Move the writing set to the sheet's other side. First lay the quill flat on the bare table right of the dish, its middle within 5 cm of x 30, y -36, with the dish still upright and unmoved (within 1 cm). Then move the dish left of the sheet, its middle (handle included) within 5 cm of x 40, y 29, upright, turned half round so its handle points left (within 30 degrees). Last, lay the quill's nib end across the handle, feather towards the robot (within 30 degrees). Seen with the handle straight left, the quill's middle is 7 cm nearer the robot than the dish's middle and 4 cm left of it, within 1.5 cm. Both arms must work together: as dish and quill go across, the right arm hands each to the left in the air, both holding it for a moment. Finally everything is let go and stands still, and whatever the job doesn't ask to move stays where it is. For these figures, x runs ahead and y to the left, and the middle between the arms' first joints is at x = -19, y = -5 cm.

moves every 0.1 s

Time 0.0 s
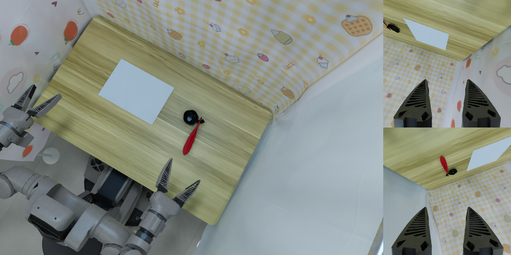C581 R497760252548537580425470559119e474783126 L367759326544537582411528535119e270773223

R497503504507496501500 L505503501501501500500
R494507507513493501500 L511506501501503499500
R496502503511496500500e473556513 L509504501501503499500e503500491
R496501504511496502500 L509503501502503499500e503501489
R494506507513494504500 L510508501501503499500
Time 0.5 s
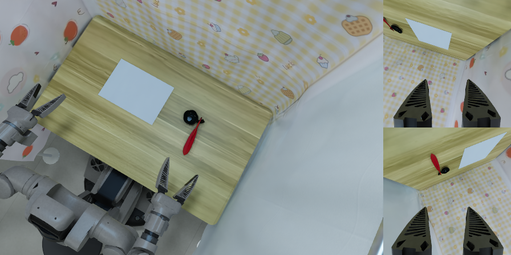C581 R494763256539524589422458545119e464805132 L372760327548534581413529540119e271774221

R495503505511495503500 L509508500501503499500
R496502505510496503500 L510505501501504499500
R494505508511495505500 L512506501502505499500
R493504508511495506500 L512506500502504499500
R493503508510495507500 L512506500502505498500
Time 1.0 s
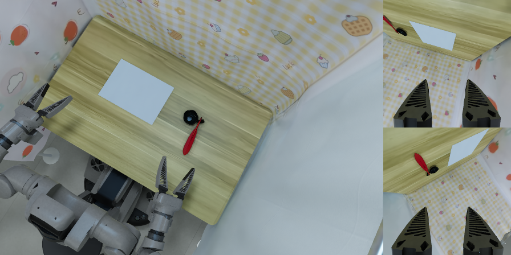C581 R490766260529510595422444529119e452826149 L378764327555531578417530547119e272779222

R494504509509495507500 L514506501502506498500
R494504508508495508500 L513505501502506498500
R496502505506497505500 L509504500501504498500
R497503506504497506500e488509518 L509504500501504498500e503517509
R494504509504496508500 L512505500501506498500e504520513
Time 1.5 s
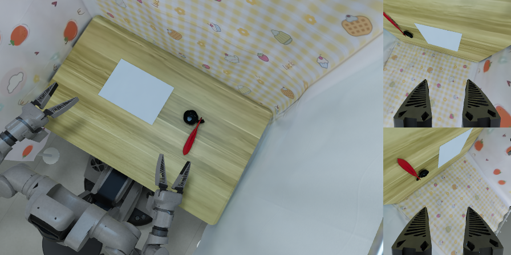C581 R487768264520503598428433517119e445834162 L383767328563528573423532555119e273786226

R494505509505496509500 L514503500502507497500
R496504507504497507500 L510502501502505497500
R495504508503496507492 L510503501502505497488
R494505510502495508491 L512505500501507497488
R495506510502495509500 L513505500501507497494
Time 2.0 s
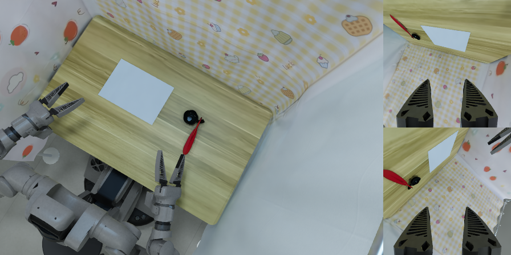C581 R483770269511499599437423507110e440836167 L390769328572523565431535564106e276795231

R496506509501496509500 L511504501501506497500
R496506509500496509495e499497493 L512503501501507497492e509521516
R495506510499495509494 L513504501501507497492e510523518
R494506511499495508500 L513503501501507496500
R494506511499495508500 L513503501501508496500
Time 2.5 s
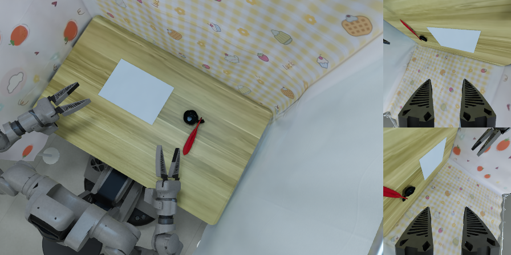C581 R480772274503500600449414501105e441835165 L397772328581518556442538572098e280805238

R494506511498494508494 L512503501501508496492
R495506511498493508494 L512503501500508496492
R494506511498493508500 L513503501500508496500
R494506511498494508500 L513503501500508496500
R494505511497493507495 L513503500500508496492e506507511
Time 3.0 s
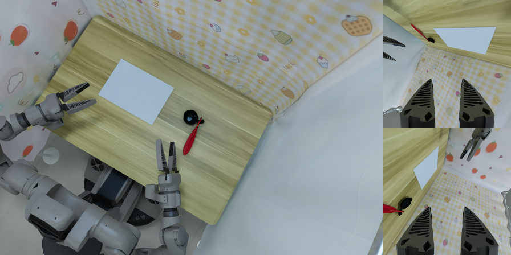C581 R476775280491502600462408499097e448834163 L404774328590512543456542580088e286813246

R494505512497493507495 L513504500499508497492e502502510
R494505512497493507500 L513505500499508497500
R494503511498493506500 L512504501499507497500
R495503511497492505494 L512503500499508497492e499498511
R495503512497492505494 L513503501499508497492e495492511
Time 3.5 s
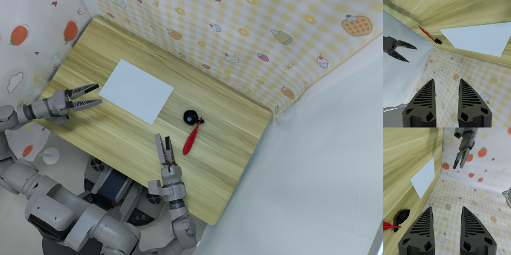C581 R473777286477505597473404499089e459832162 L411777328595507529470545584076e287814252

R495503513497492505500 L513505501498508497496
R495502511498492505500 L512504501498507497500
R496503511498492504495 L512503501499507497492e496491514
R496503512498491504495 L513504500499508498492e492486516
R495502513498490504500 L513505501498508498500
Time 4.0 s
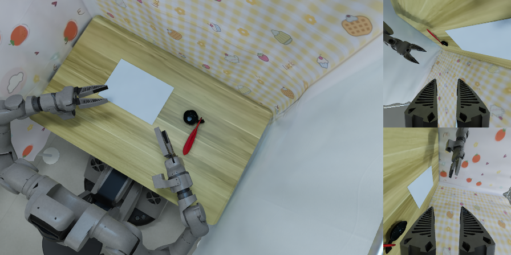C581 R470779292462507592483402500082e471829165 L417779328599504515485549586065e286811260

R496502511498492503500 L511504501498507498500
R496502510499491501495 L511501502499507498493
R495502511499489501494 L513501502499508498493e498487522
R497502512498489501500 L513501502499508498500e498485524
R499501509499492501500 L509502503499505499500
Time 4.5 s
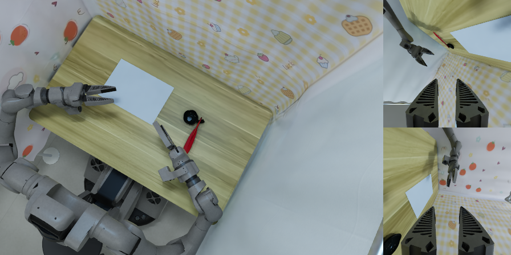C581 R468782297448508585487401501077e482824171 L423781327600501502498552585058e287808269

R500502509499491499500 L510501502499505500494
R498503510498488499500 L513502501499507499494
R501503512498488498500 L513502502499508499500
R504503511498488495492 L513500503499507499494
R506504510497488492492 L513500504499507500494
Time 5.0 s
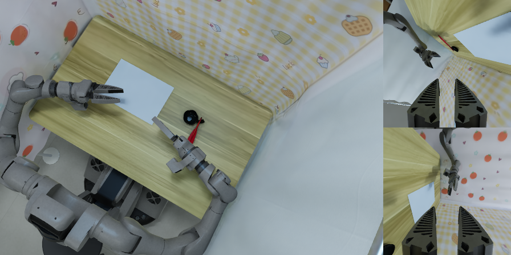C581 R466787302430513570485401504070e497814184 L430784327599500488510556582048e290804281

R508501508498491492500 L511499503500506500500
R511500506497492490500 L511499503501506500495
R510504504496492489500 L513501502500507500495
R513500504497494489500 L511499504500506500500
R512500502496495489492 L511498504501505501494
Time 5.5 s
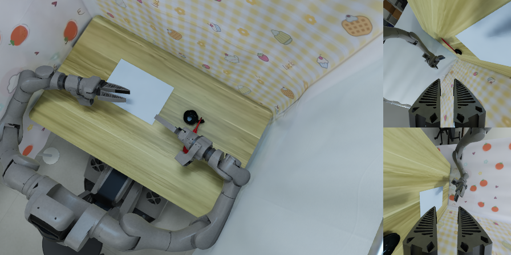C581 R469792304424531557469405510066e509800196 L436786327597500477519557580040e295800292

R513502500495496488492 L513499503502506501494
R513501500496497488500 L512500502502506501500
R513501499496498488500 L512499503503506502493
R512503497495498488500e512468502 L513500502503506503493
R513503497495499488500e512468501 L513498503504506503500
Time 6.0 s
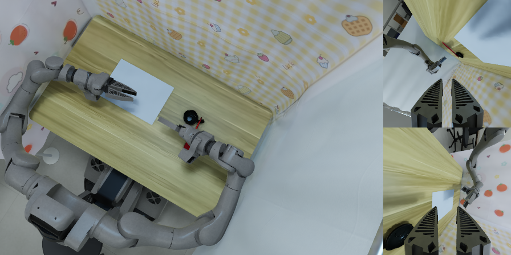C581 R473797303429551548451415518060e514788200 L443788327594505466526556579028e302794303

R516498497497500487495 L513499502506507505500e516477525
R513501496496500488495 L513499502509507506500e516472526
R511504495495500489500 L512497505510506506500
R510504495495501489500e505478498 L512497504513505508500
R510504495495501489500e506475495 L511497503515505509500
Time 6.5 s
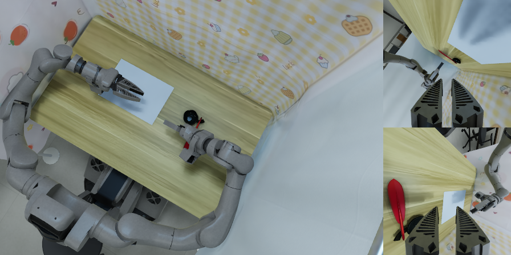C581 R479802300440569541435428526055e517778200 L450791327587524458528547584028e311783314

R513501495496501488500 L508496501517506510500e513459519
R513499496497502488500 L506496500517505510500e510456516
R512502495496502489500 L502492505519504509500
R512503494496502489500 L501494504519504510500
R513500496498502488500 L500495501518504510500
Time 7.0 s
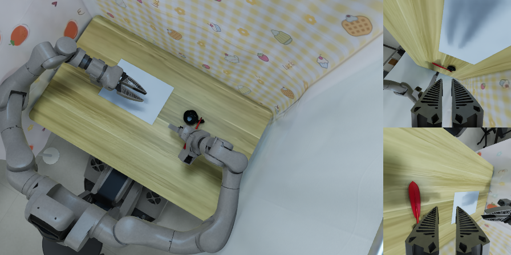C581 R485806296456582536424445534055e519768198 L451793327577552462528526592028e318765322

R512500495498502488500 L500496499517505509500e510460506
R511503494497501489500 L499498499517505509500e509458504
R511500495498501489500 L499490504519505508500
R512500495498502488500 L498493503519506508500
R511500495498502488500 L498496499518507508500
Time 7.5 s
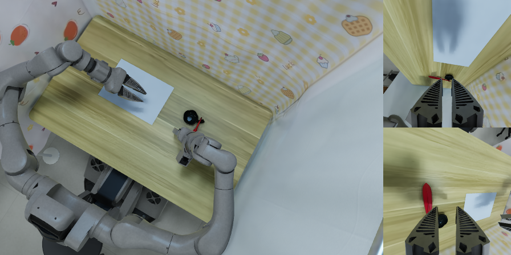C581 R490810292474592530416463539055e519760195 L450795327563574474535504594028e323749324

R507495499500501493500 L499496499511504504500e503473498
R507496499500501493500 L499497499510505503500e501473496
R508503495498501492500 L498496503514506503500
R507499497499500493500 L498494501512506503500
R506497499500500493500 L498497498510506503500
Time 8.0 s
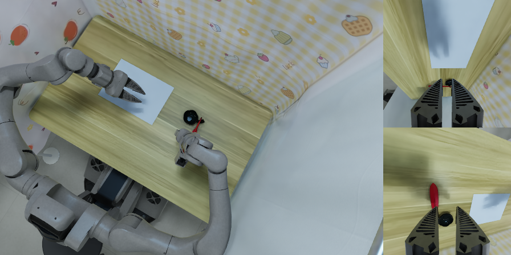C581 R493811290485595528413474541055e519754194 L449795327555582484543489590028e325739323

R506501497500501493500 L499500499510506502500e500478494
R506501497500501493500 L499500498510507502500e498476493
R505500498499500495500 L500492502509505500500
R505499499499500495500 L500495501508504500500
R505500499500500495500 L498500499507505501500
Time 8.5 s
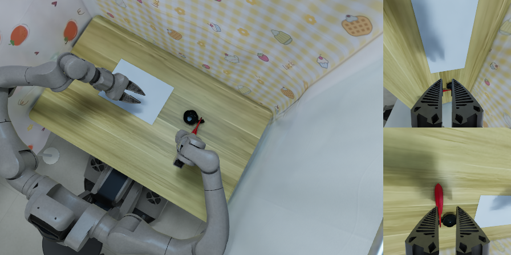C581 R496813288495596526411484542055e518751193 L448796327551586491551478583028e325731321

R504500498500500495500 L498501499507506501500e496484493
R504501497499501496500e498490496 L498501500506505500500e495481491
R504499498500501496500 L500492501507505499500
R503495502501500497500 L500494500504503499500
R502499500500500497500 L500499499503503500500
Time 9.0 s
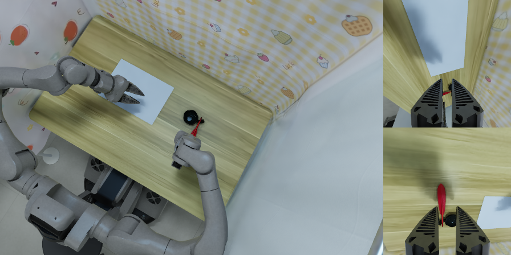C581 R497814287500597525410489543055e518748192 L447796327550587495557471577028e324726318

R503501498500500497500e498489497 L499501500503503500500e497489494
R503502498500500497500e497486496 L499501499504504500500e496486492
R504493503501500496500 L501493500505504499500
R502496501501500497500 L500496500504503499500
R502500499500500497500 L499500500503503499500
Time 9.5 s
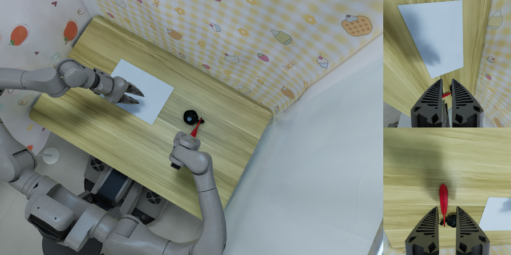C581 R498814286505597525410493543055e517744191 L447797327550587497561467572028e323723316

R503501498e498488498 L499501500503503500500e497491494
R503501498499500497500e497485497 L499501500503503500500e498488493
R504494502501500496500 L501494500504503499500
R503498501501500497500 L500497499504504499500
R502501499500500498500 L500500500504504499500
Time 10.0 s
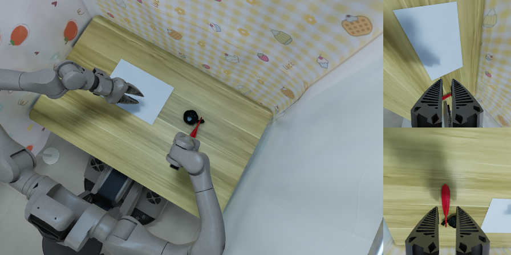C581 R499815285509597524410497543055e516741190 L446797327550587500565463566028e321720314

R502501498500500498500e496484497 L499501499503503499500
R503501498500500497500e495480497 L498501499503503500500e497491494
R504492504501499497500 Le499491494
R501495503 L503493499
L502497499
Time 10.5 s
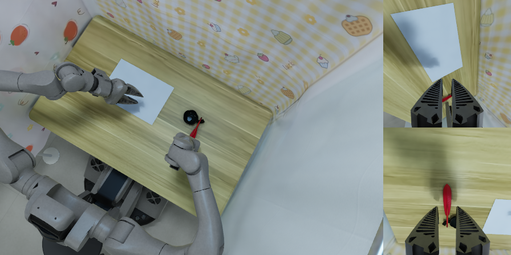C581 R500816285511597523410500543055e515736190 L446798327550587501567461563028e320718313

hold
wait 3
R501506501
R502512503
R503516503
R502517503e499494501
